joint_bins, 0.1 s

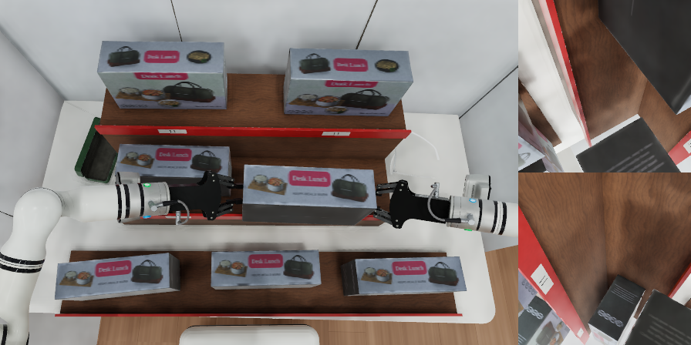R joints 20 78 -87 -48 -56 -95 226, 358 -228 278, 25 90 -36, -85 3 -52, 23. L joints -24 -95 91 87 81 71 -265, 367 36 285, 19 -89 -41, 87 -4 49, 24. Camera 161 13 955, 35 -3 -94, 0 -100 3

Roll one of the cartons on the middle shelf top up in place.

129 131 128 129 131 123 128 101 131 129 123 119 117 139 139 101
